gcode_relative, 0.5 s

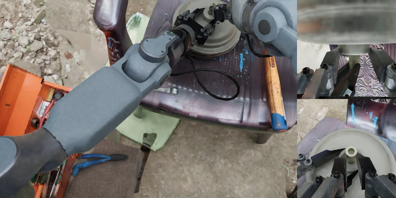R 734 -103 76, 54 29 -79, 26 -95 -16, 15. L 729 -94 52, 67 -54 -51, 62 78 -1, 41. Camera 301 18 859, 24 6 -97, 0 -100 -6

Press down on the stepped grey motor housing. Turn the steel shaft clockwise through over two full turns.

T1 G91 G1 X0.2 Y0.3 Z0.2 A-4.7 B1.8 C-25.6 S0.0
T2 G91 G1 X-0.4 Y-0.2 Z-0.1 A0.0 B0.0 C0.0 S20.2
